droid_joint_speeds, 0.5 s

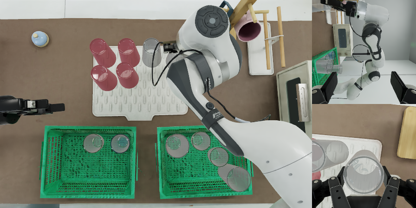R joints 10 38 16 -69 -13 118 23, 732 -117 147, 21 5 -98, 10 -99 -3, 68. L joints -18 -5 24 -129 -85 86 34, 507 231 346, 8 -100 1, -1 1 100, 87. Camera 453 -16 879, 11 -2 -99, -1 -100 2

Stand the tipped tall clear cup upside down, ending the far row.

[0.01, 0.03, 0.00, 0.02, 0.00, 0.00, 0.01, 0.67, 0.01, 0.00, -0.01, 0.00, 0.00, 0.00, 0.00, 0.00]
